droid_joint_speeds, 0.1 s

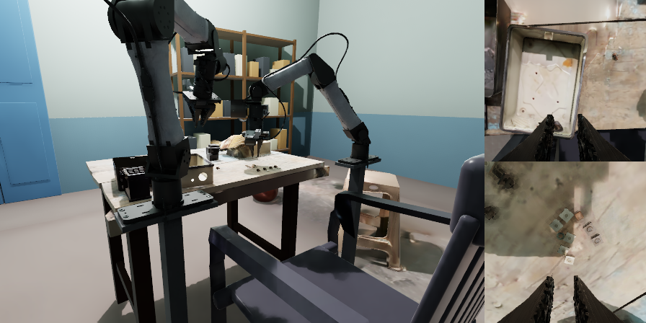R joints 55 127 101 -64 0 -80, 243 -51 46, 0 0 -100, 72 70 0, 19. L joints -53 77 70 -69 -16 -47, 203 215 185, 36 -1 -93, -6 -100 -1, 22. Camera -519 575 245, 78 -58 -23, -59 -81 0

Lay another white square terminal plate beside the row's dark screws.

[-0.02, 0.01, -0.11, 0.14, 0.00, 0.04, 0.79, 0.00, 0.00, 0.00, 0.00, 0.00, 0.00, 0.78]
